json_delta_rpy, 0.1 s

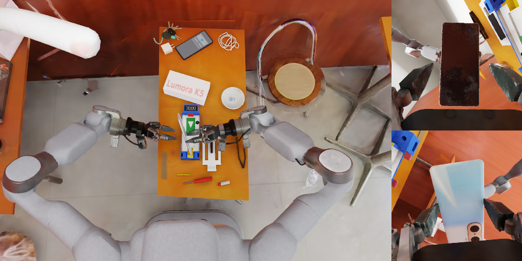R 411 2 160, -18 98 -8, -57 -4 82, 73. L 422 47 171, -15 -97 -18, 57 6 -82, 87. Camera 118 -30 1391, 25 0 -97, -1 -100 0

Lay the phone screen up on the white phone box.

{"right": {"grip": 0.37}, "left": {"position": {"x": 1.3, "y": -3.7, "z": 0.8}, "grip": 0.99}}
